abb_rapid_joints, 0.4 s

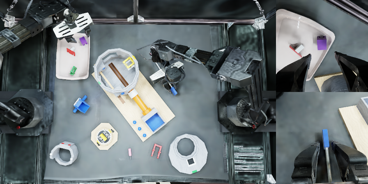R joints -35 41 2 24 100 -160, 104 -169 18, -74 -39 -55, -46 89 0, 24. L joints 56 16 12 0 61 -62, 326 242 67, 0 1 -100, 46 -89 -1, 49. Camera 7 6 846, 10 -2 -99, 0 -100 2
T_ROB_R: MoveAbsJ [-34.7,40.5,1.6,24.0,99.9,-159.6], vmax, fine, tool0;
T_ROB_R: g_MoveTo 23.7;
T_ROB_L: MoveAbsJ [56.0,16.3,11.8,0.4,61.1,-62.3], vmax, fine, tool0;
T_ROB_L: g_MoveTo 49.2;

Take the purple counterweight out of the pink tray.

T_ROB_R: g_MoveTo 25.2;
T_ROB_L: MoveAbsJ [55.7,18.3,13.8,0.8,56.9,-62.4], vmax, fine, tool0;
T_ROB_L: g_MoveTo 49.6;
